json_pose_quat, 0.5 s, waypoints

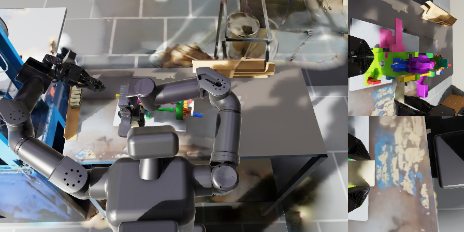R 345 97 103, 10 -1 -100, 11 99 0, 45. L 510 247 169, -10 -81 -57, -99 12 0, 0. Camera -323 -65 1276, 52 -1 -85, -2 -100 0
{"right": {"position": [0.345, 0.097, 0.103], "rotation": [0.049, 0.054, 0.997, -0.003], "gripper": 0.045}, "left": {"position": [0.510, 0.247, 0.169], "rotation": [0.346, 0.589, -0.662, 0.307], "gripper": 0.000}}

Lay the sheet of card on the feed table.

{"right": {"position": [0.358, 0.096, 0.103], "rotation": [0.046, 0.056, 0.997, -0.001], "gripper": 0.034}}
